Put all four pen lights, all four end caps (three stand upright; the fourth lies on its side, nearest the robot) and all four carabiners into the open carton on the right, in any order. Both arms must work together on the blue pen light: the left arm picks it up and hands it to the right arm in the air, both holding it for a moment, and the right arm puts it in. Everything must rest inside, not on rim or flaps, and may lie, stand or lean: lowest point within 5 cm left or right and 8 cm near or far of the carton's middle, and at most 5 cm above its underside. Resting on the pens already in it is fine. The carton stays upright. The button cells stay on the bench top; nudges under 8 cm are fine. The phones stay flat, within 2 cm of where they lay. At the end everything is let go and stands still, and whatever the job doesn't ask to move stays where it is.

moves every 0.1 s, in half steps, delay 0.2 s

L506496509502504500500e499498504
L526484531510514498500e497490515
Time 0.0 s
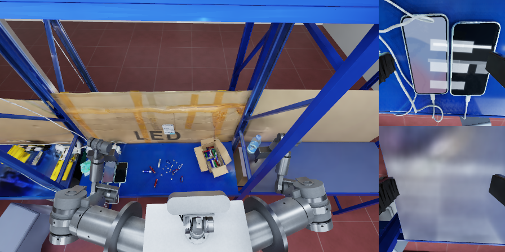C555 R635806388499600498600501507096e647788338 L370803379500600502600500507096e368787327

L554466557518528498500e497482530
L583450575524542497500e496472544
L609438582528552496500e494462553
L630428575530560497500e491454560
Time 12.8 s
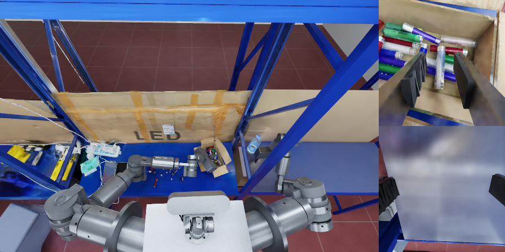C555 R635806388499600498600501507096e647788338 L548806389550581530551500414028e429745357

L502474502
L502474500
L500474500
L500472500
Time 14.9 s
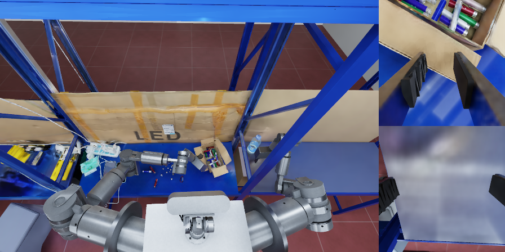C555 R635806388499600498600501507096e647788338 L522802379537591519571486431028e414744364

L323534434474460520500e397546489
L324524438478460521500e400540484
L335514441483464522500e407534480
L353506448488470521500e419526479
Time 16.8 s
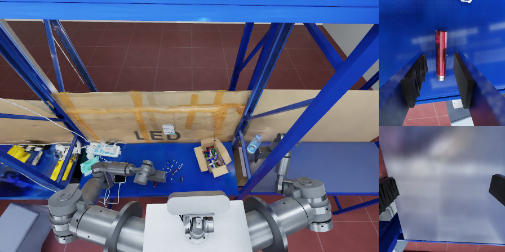C555 R635806388499600498600501507096e647788338 L448817353500600500599500484028e372764354

L500510500
L500512500e504520481
L500508498e505524478
L501506496
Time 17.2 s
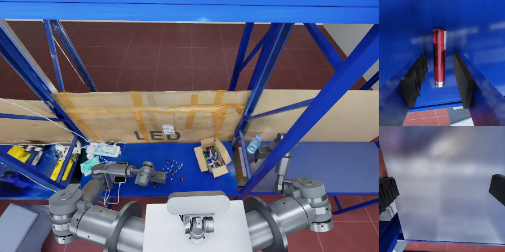C555 R635806388499600498600501507096e647788338 L448820353500600500599500484028e372767352

L500504500500500500482
L500500500500500500482
L500500500500500500495
hold
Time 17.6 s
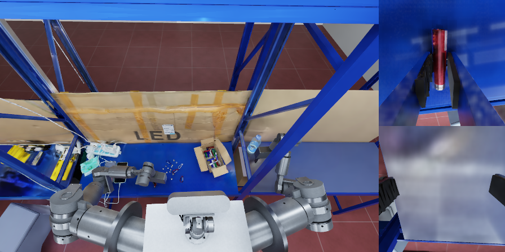C555 R635806388499600498600501507096e647788338 L448821352500600500599500484014e372770350

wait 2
L500488500
L500478500
L500474502e513508495
L500474500e516512490
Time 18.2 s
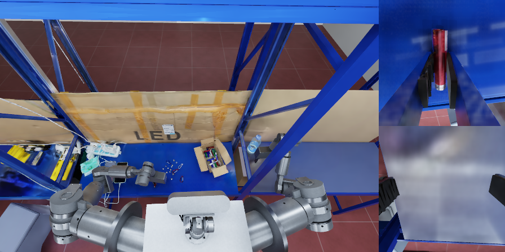C555 R635806388499600498600501507096e647788338 L448819352500600500599500484012e373769350

L503476497
L502476500
L500486502
L502496502e505506495
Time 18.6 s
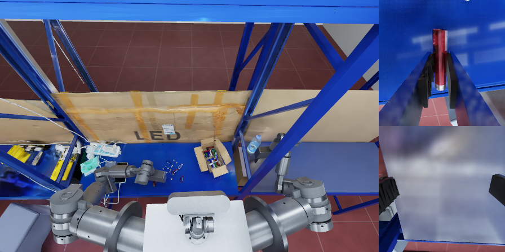C555 R635806388499600498600501507096e647788338 L448814352500600500599500484012e375770350

Le505508495
hold
hold
hold
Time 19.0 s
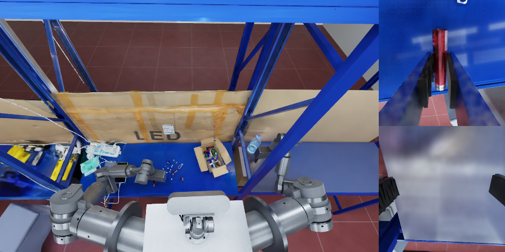C555 R635806388499600498600501507096e647788338 L448813352500600500599500485012e376770350

L509500504500504498500e505498503
L536502512501510496500e519492510
L571504525502516491500e537486518
L603504538503522485500e551478525
L626500549506528482500e562468529
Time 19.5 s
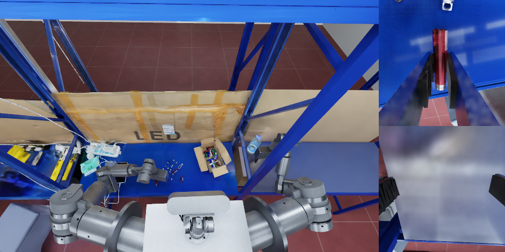C555 R635806388499600498600501507096e647788338 L455813354503600500598497479012e379769351

L641494562510532479500e573460532
L652486574514534478500e579452531
L658476583520536479500e585446530
L658466589526536480500e586440525
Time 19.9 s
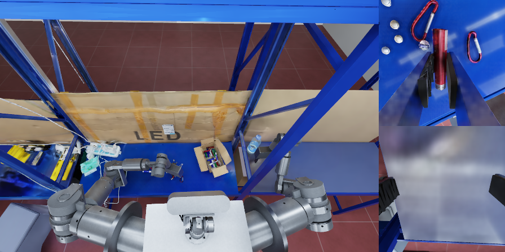C555 R635806388499600498600501507096e647788338 L484813367519598503589484456012e393762357

L648456591530536481500e581438521
L638448591535534482500e575438516
L621440589536530486500e568440509
L603440581532526489500e561446505
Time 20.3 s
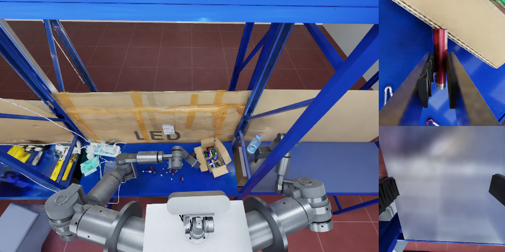C555 R635806388499600498600501507096e647788338 L519805386537591515569484430012e411749362

L583444567529522491500e548454501
L558454548523516495500e535466500
L532472525514508497500e518482500
L510490508e504494501
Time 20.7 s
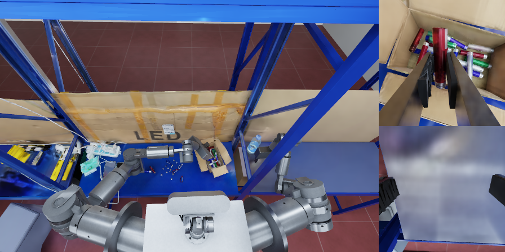C555 R635806388499600498600501507096e647788338 L540793403549583528553497415012e423738363

hold
hold
hold
hold
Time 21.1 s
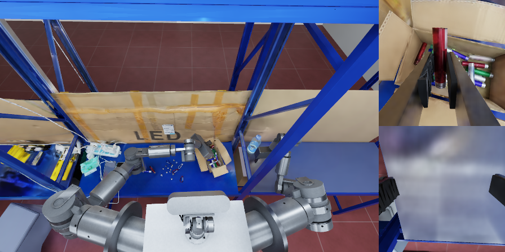C555 R635806388499600498600501507096e647788338 L542790405550581530551500414012e426736363

L500512500
L500522500
L500526498
L500526500
L500526500
L500524498
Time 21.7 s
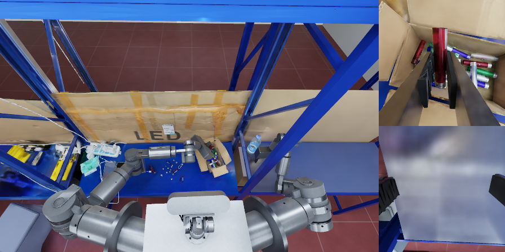C555 R635806388499600498600501507096e647788338 L542794405551581530551500414012e426738362

L500524498
L500526500
L500526500
L500526498
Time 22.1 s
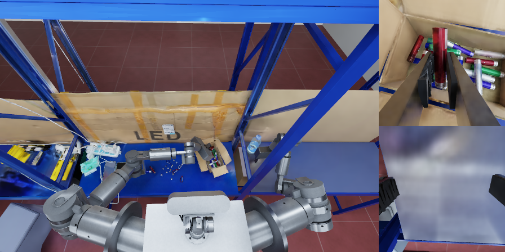C555 R635806388499600498600501507096e647788338 L542800405550581530551500414012e426741361

L500526498
L500526498
L500526498
L500526500
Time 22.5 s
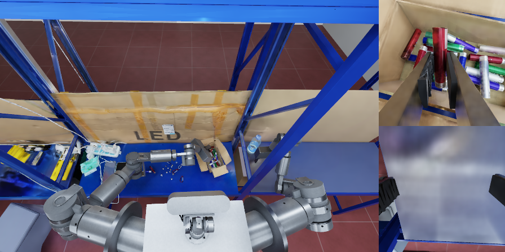C555 R635806388499600498600501507096e647788338 L542805405550581530551500414012e426743360

L500520500
L500516498
L500514498
L500510498e497496505
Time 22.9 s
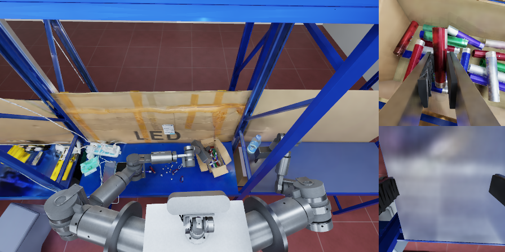C555 R635806388499600498600501507096e647788338 L542810405550581530551500414012e427745358

L500504500500500500515e497494505
L498500502500500500515
hold
hold
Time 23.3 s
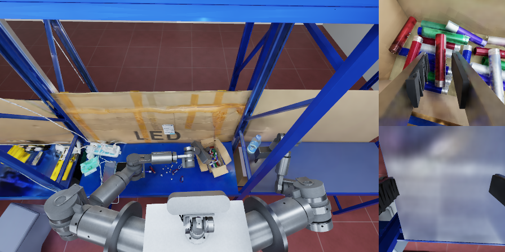C555 R635806388499600498600501507096e647788338 L542812405550581530551500414025e427745358

hold
hold
L500488500
L500478500
L500474502
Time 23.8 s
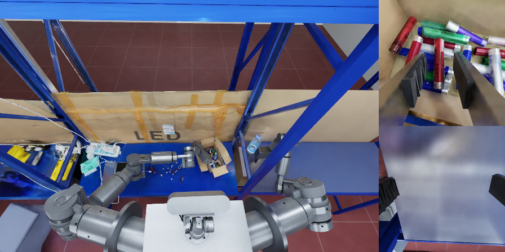C555 R635806388499600498600501507096e647788338 L542811405550581530551500414027e426745359

L500474500
L500474500
L500474502
L500474502
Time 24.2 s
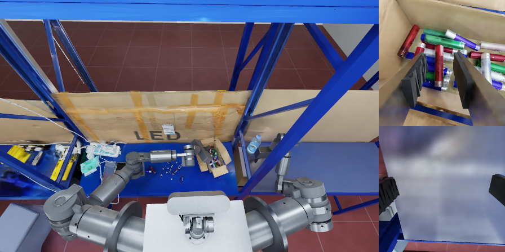C555 R635806388499600498600501507096e647788338 L542806405550581530551500414027e426742360

L500472500
L500472500
L502474502
L502474502
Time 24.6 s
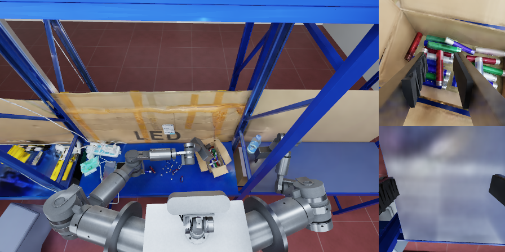C555 R635806388499600498600501507096e647788338 L542800405550581530551500414027e425740362

L500474500
L500484500
L500496502
hold
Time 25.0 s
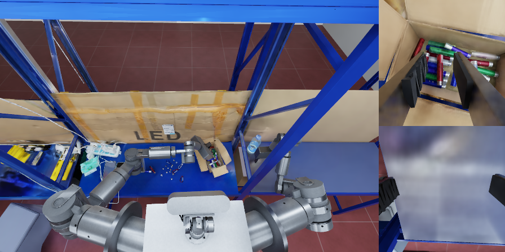C555 R635806388499600498600501507096e647788338 L542795405550581530551500414027e425737363

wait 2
L495500497500502502500e497496503
L484504491502510508500e492484510
L466510485504522518500e486466520
L445516482504528526500e482448527
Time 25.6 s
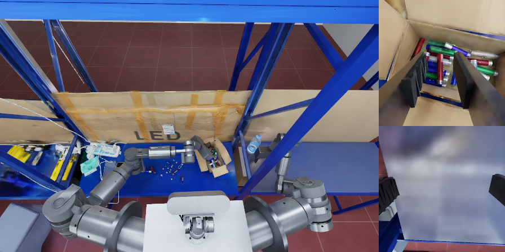C555 R635806388499600498600501507096e647788338 L541795404550582529549501413027e425735364

L424522483503532532500e476438530
L403526481502536536500e472430531
L384526479499536539500e470424529
L371524482492534539500e467424526
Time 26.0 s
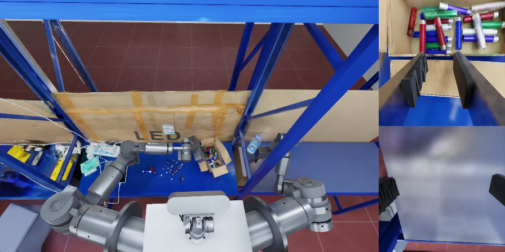C555 R635806388499600498600501507096e647788338 L527800399537591520526511404027e420725369

L367518483490530535500e466426522
L369512483489526533500e469432517
L386506485488520527500e474444512
L415502489490514519500e479458507
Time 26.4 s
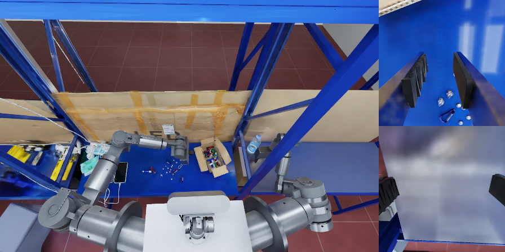C555 R635806388499600498600501507096e647788338 L499806393512599507497507400027e413709375

L449500493494508510500e486474503
L481498498e494490501
hold
hold
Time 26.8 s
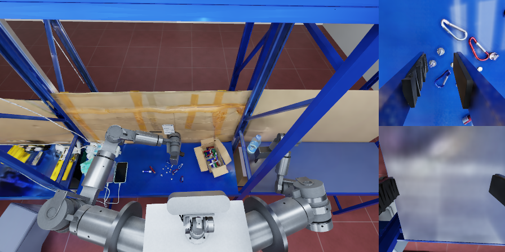C555 R635806388499600498600501507096e647788338 L483806391501600500487500401027e409701376

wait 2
L500510502
L500522502
L500526500
L500524500
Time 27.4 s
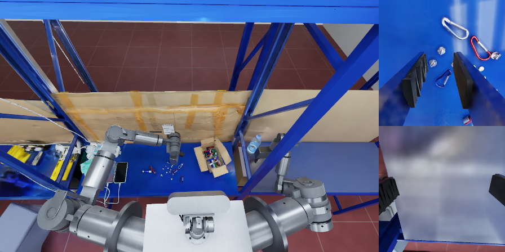C555 R635806388499600498600501507096e647788338 L483808391501600500487500401027e409702376

L500524498
L500524498
L500524500
L500524500
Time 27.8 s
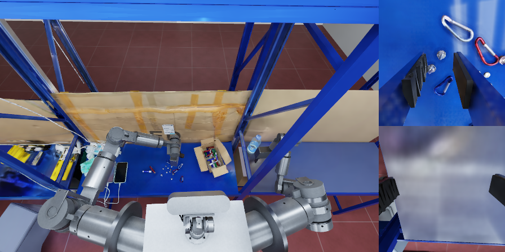C555 R635806388499600498600501507096e647788338 L483813391501600500487500401027e410705376

L500524498
L500524498
L500520500
L500514500
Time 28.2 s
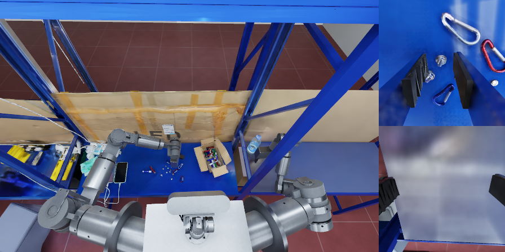C555 R635806388499600498600501507096e647788338 L483818391501600500487500401027e411708376

L500510498
L500506498
L500502500500500500483
L500502500500500500483
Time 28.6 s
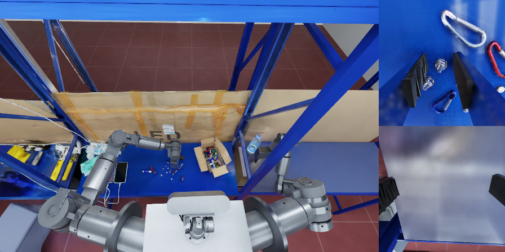C555 R635806388499600498600501507096e647788338 L483821391501600500487500401027e412710375

L500502500500500500495
hold
hold
hold
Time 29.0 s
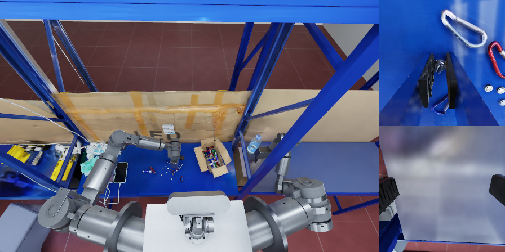C555 R635806388499600498600501507096e647788338 L483821391501600500487500401012e412710375

L500488500
L500478500
L500474502
L500474502
L500474502
L500474500
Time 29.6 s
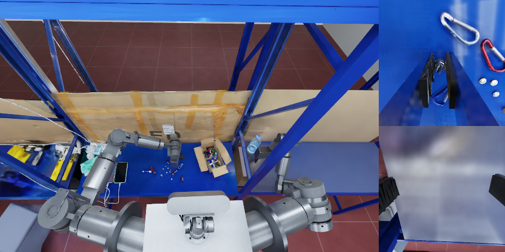C555 R635806388499600498600501507096e647788338 L483817391500600500487500401012e411707376

L500474500
L500474502
L500474502
L500474500
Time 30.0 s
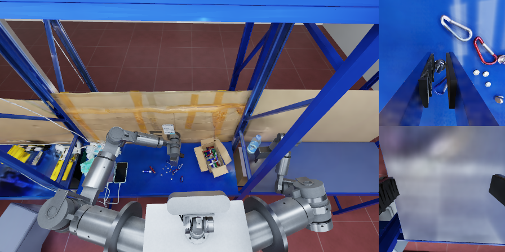C555 R635806388499600498600501507096e647788338 L483811391500600500487500401012e410704376

L500484500
L500496502
hold
hold
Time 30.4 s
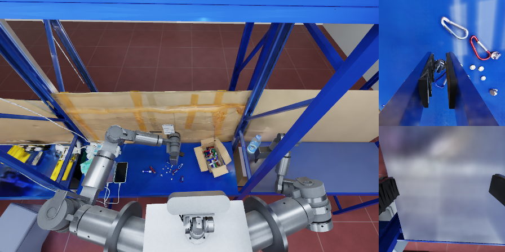C555 R635806388499600498600501507096e647788338 L483807391501600500487500401012e409701376

hold
L509500502502498500500e506504499
L534500505505496495500e512516497
L565498508508492488500e517530494
L590496508510486481500e524544490
L610494508513482475500e528556487
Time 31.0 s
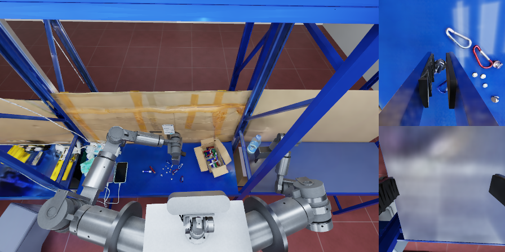C555 R635806388499600498600501507096e647788338 L488807392504600503490503401011e411704376

L623488507512480471500e533564482
L626484504509476467500e536570477
L624480504505472466500e536572471
L612476505501468467500e536572467
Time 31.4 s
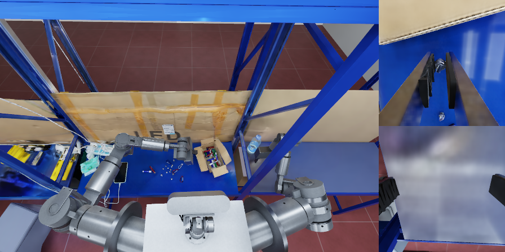C555 R635806388499600498600501507096e647788338 L514804395523596515507514401011e418716372

L597476504498468466500e531570466
L583482504497470468500e527566465
L563486506496470474500e527556465
L546490506495474479500e521546468
